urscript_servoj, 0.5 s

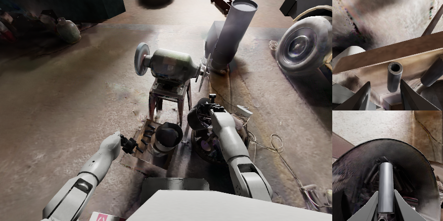R joints -13 -5 4 57 -7 -32 -1, 671 -245 151, 61 0 -79, -1 -100 0, 21. L joints 5 29 -29 -53 124 40 -48, 372 302 15, -13 -37 -92, 82 -56 11, 40. Torso joints -387. Base. Camera 161 59 1044, 47 2 -88, 2 -100 -1
servoj([-0.2292, -0.0882, 0.0738, 0.9988, -0.1233, -0.5629, -0.0216]) # right
rq_move(197) # right
servoj([0.0952, 0.5005, -0.5050, -0.9198, 2.1602, 0.6896, -0.8382]) # left
rq_move(141) # left
set_torso([-0.387])
set_base([0.000, 0.000, 0.0000])

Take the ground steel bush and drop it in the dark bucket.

servoj([-0.3561, -0.0773, 0.0845, 0.7327, -0.1182, -0.4586, -0.0056]) # right
rq_move(128) # right
servoj([0.1775, 0.4377, -0.5388, -0.7756, 2.1223, 0.6896, -0.8395]) # left
rq_move(255) # left
